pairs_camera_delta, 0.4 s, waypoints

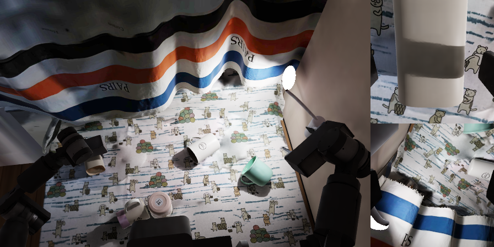R 333 50 963, -9 -11 99, -75 66 0, 86. L -366 135 1262, -4 33 94, 94 -31 15, 86. Camera 1233, -2 -49 -87

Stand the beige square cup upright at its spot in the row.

R: position x=+0 y=+0 z=+0 rotation rx=+0.1 ry=+0.1 rz=+0.0 | L: position x=-4 y=+14 z=+39 rotation rx=-0.3 ry=-0.1 rz=+0.1
